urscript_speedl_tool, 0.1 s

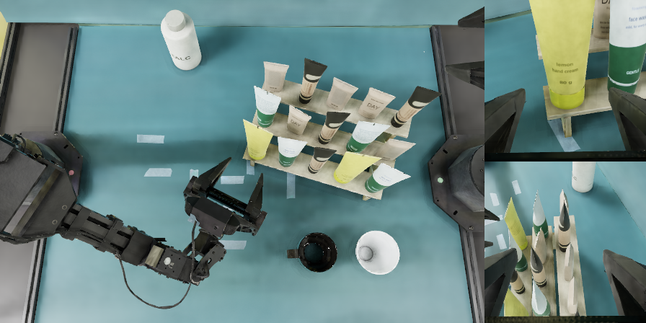R 251 389 250, -81 48 32, 37 1 93, 62. L -16 678 172, 45 16 88, 89 3 -45, 62. Camera 778, -3 96 27, 100 3 0

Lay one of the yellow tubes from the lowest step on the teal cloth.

speedl(in_tool([0.011, 0.008, -0.012, -0.03, -0.06, -0.01]), a=5) # right
rq_move(0) # right
speedl(in_tool([-0.005, -0.001, 0.032, -0.02, 0.01, -0.03]), a=5) # left
rq_move(0) # left
